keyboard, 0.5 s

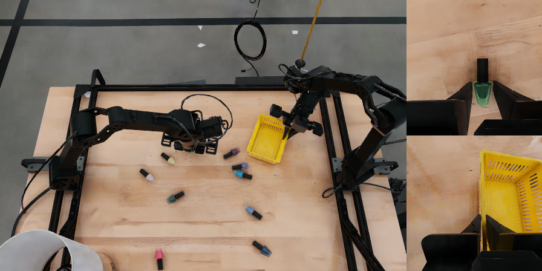R 267 980 438, -35 81 -47, -92 -19 35, 3. L -52 1009 414, 4 98 18, 98 0 -19, 26. Camera 1034, -1 91 41, 100 1 0

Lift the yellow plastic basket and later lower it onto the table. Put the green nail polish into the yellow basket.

R> d1 r23 s1 x3 L> a1 r23 s4 x26
